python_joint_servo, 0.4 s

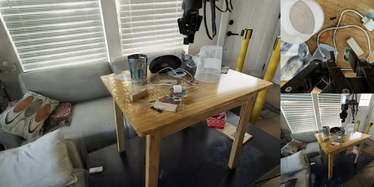R joints -14 -2 17 -105 0 104 0, 556 34 176, 2 0 -100, -7 100 0, 30. Camera 147 599 310, 71 -52 -48, -62 -78 -7
arm.servo_j([-0.243, -0.044, 0.297, -1.827, 0.008, 1.818, -0.001])
arm.gripper.move(0.030)

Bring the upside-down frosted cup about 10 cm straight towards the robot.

arm.servo_j([-0.284, -0.211, 0.225, -2.004, 0.039, 1.805, -0.055])
arm.gripper.move(0.031)
